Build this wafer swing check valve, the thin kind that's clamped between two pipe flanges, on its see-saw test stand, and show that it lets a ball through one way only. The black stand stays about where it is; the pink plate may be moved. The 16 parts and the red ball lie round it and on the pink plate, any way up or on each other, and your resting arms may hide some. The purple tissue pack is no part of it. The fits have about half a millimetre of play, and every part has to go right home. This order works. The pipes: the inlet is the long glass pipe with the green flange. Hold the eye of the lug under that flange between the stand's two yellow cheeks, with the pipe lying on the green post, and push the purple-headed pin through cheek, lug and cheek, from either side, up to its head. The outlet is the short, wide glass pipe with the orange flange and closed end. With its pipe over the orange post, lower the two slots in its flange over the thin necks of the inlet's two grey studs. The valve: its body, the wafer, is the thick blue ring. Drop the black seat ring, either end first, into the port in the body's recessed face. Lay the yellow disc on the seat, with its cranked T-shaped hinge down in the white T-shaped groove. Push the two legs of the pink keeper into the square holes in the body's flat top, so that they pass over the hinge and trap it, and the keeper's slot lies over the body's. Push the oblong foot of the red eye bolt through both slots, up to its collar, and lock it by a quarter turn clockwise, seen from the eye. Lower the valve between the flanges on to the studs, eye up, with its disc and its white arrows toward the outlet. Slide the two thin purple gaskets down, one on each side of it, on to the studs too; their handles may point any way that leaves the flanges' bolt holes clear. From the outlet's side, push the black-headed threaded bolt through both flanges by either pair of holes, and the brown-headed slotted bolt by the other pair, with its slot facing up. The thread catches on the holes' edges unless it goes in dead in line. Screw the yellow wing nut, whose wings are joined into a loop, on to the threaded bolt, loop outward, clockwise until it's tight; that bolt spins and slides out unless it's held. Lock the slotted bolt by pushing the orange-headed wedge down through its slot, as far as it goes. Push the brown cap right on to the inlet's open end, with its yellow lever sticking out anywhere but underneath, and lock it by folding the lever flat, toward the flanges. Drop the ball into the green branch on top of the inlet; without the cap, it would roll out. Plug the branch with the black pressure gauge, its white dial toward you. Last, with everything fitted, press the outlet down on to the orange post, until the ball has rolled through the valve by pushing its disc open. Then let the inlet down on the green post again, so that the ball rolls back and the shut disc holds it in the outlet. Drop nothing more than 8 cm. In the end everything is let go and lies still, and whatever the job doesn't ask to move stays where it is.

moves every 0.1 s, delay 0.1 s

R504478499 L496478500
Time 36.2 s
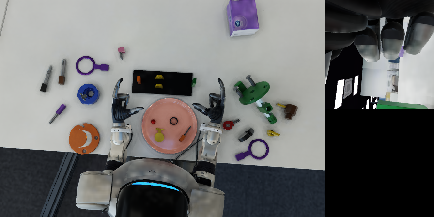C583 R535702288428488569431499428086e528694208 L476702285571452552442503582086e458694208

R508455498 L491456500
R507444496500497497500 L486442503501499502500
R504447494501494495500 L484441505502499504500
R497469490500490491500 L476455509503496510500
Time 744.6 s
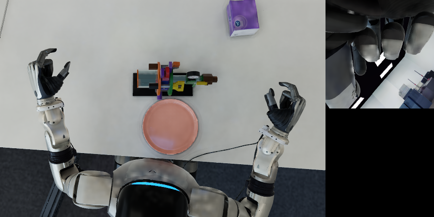C583 R572655282455518588429552453019e560676200 L434658301571498571441443558037e431686222

done
